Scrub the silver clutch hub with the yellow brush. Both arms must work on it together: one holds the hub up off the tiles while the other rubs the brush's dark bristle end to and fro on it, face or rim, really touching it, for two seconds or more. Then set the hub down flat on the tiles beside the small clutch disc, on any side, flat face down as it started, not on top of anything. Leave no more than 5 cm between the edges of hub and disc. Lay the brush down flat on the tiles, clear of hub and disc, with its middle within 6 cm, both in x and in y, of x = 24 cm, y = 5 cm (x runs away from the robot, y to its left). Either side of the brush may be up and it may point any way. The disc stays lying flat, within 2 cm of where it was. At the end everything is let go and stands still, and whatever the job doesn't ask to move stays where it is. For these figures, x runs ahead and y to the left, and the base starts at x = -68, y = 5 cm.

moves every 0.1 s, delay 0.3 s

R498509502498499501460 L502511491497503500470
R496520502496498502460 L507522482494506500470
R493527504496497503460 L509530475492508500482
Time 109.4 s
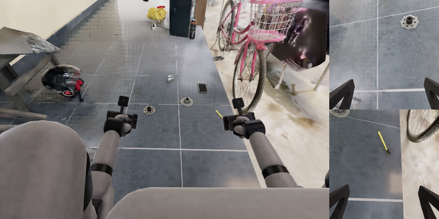C546 R590655381516565574597476500089e577602265 L450654382490565575598518497089e458603264

R490527505496496504473 L512534471490509499500
R490528505495495504489 L511534471490509499500
R491527506495496503500 L509532472491508500500
R490527507495496503500 L510533472491508500500
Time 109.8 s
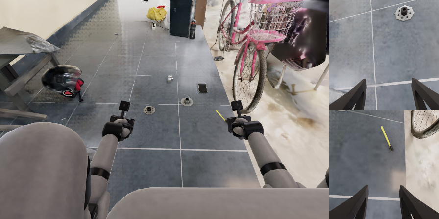C546 R589662382513568572598479502035e576601268 L452660377496570572598517489058e455603261

R489527507495496504500 L511534471490509499500
R490526508496496504500 L510533472490509500500
R491525508496496504500 L509532473491509500500
R487524509495495504500 L510531473492509499500
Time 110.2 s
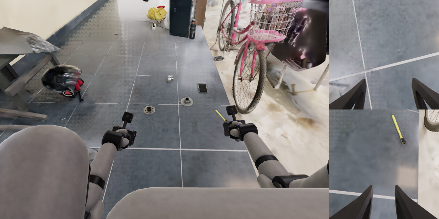C546 R586674384507574567598483509028e574597277 L455672367503578563596515477058e452603258

R487526510496495504500 L509533472492508500500
R487529505496495504500e480519516 L510538470490508500500
R486524504497497504500 L510529479493506499500
R483527501497497504500 L508526481494505499500
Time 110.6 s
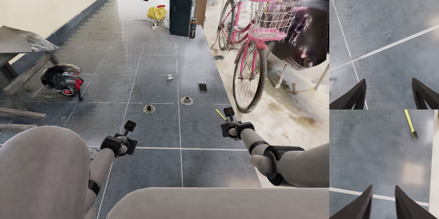C546 R585683388501578562598488513028e568591291 L455683361510584553592512463058e446605259

R488520502497497503500 L507518487496504499500
R492521502497497502500 L509524482494505499500
R495517501497498502500 L508517487496504499500
R494521500496498502500 L509521483495505498500
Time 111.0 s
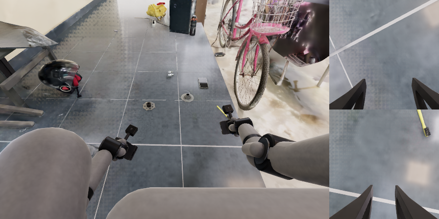C546 R580679392496580560598492517028e562585297 L456680356513589545589509456058e440600258

R494523499496497502500 L508522483495505498500
R494522501497497502500 L509525481494505499500
R495519499497498502500 L509521483495503499500
R495517498497498501500 L508517486496503499500
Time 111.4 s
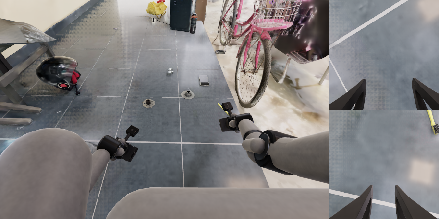C545 R584677395493582557598495519028e567583300 L462678354516590540586507450058e441598259

R496514498497498501500 L507514488496503499500
R496512499497498501500 L507513489496503499500
R497511498498498501500 L508511490497503499500
R496510498 L507509492497502499500
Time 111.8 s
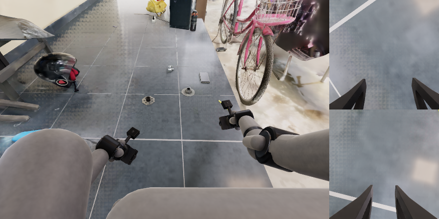C545 R578674393491583555598497520028e562581299 L457676348517592534584505446058e433596256

R497510498498498501500 L506508492497502499500
R497510499 L506508493498502499500
R498508499 L507508493498502499500
R498505499 L507506493
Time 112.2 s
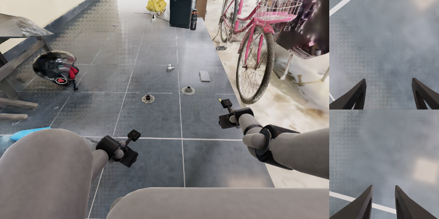C546 R579675394488584553597499524028e566582300 L461678342517594531584503446058e437597253

R498502499 L506503495
R498502499 L504502496
R498502499 L505502496
R498502499 L505502496
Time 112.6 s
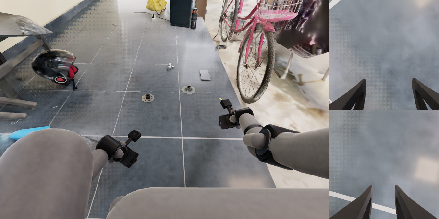C545 R582669391488584553597499522028e567575297 L464671341518594529582502443058e436590253

R498503498 L504502497
R499503498 L503502498
R500502499 L502501499
L502501499
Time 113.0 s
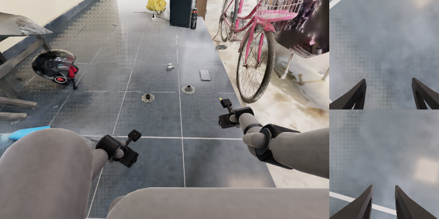C545 R582668391488584553597499522028e567575297 L464671341518594529582502443058e436590253

hold
hold
hold
hold
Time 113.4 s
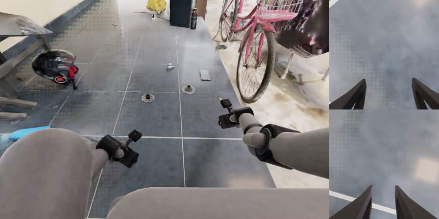C545 R582668391488584553597499523028e567575297 L465671340519594528582501442058e436590253

R505501499500501500500e501502499
R518500497499503498500e505505496
R538498494499505495500e512510491
R555496489498506493500e520514485
R566496482497507492500e528517479
R565495476497507491500e532518474
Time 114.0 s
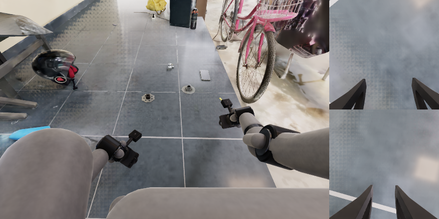C545 R582668391489585552598499522028e567575297 L465671340519594528582501442058e436590253

R557493472496505491500e534519469
R544495466494503492500e534516467
R530499460492500494500e534513465
R513503455490497496500e534510464
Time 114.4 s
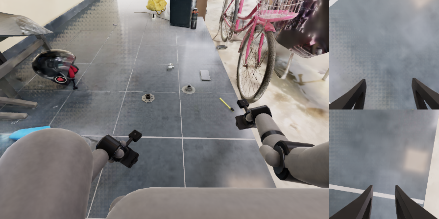C545 R603665386501587550599491514028e576580290 L465671340519594528582501442058e436590253

R498508447487494497500e533506463
R487513440485492499500e531502464
R479515435484491500500e528499466
R476516432483491501500e525497469
